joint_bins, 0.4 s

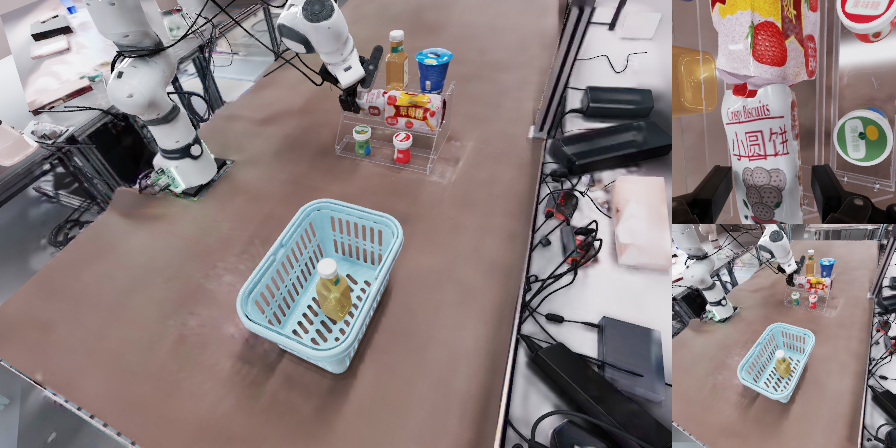R joints 22 6 7 -135 49 147 -9, 461 327 157, 1 49 -87, -3 -87 -49, 63. Camera 879 -606 743, -36 57 -74, 90 41 -12

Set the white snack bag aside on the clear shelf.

128 131 129 128 131 130 125 255
